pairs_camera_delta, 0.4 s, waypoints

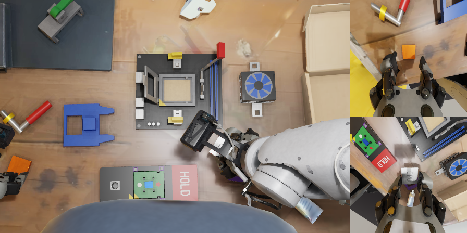R 102 67 942, -29 -4 96, 54 -83 13, 42. L -343 114 979, 9 -14 99, 95 30 -5, 55. Camera 1036, 0 -16 -99

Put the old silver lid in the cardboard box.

R: position x=+129 y=-58 z=+3 rotation rx=+0.3 ry=+3.7 rz=+25.3 grip=-11 | L: position x=+0 y=+0 z=+0 grip=+1
